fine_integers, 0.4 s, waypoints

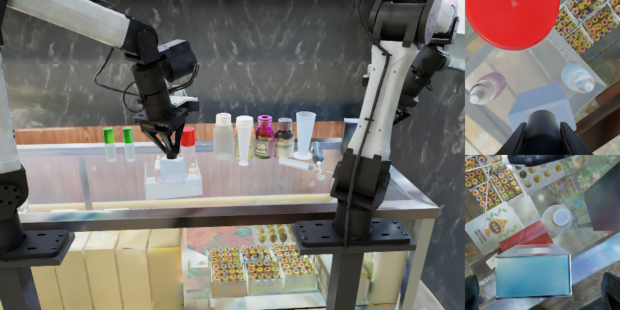R 281 -478 135, 19 38 -90, 89 -47 -1, 81. L 205 34 107, 19 -18 -97, -59 -81 3, 23. Camera -561 -50 409, 92 -6 -39, -7 -100 0
28058,-47757,13489,-24458,-14746,-5435,8092,20528,3396,10680,28658,-9203,3546,2292

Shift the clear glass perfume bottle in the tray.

28048,-47744,13493,-24457,-14746,-5435,8176,21732,3659,11061,30431,-4238,4113,1654
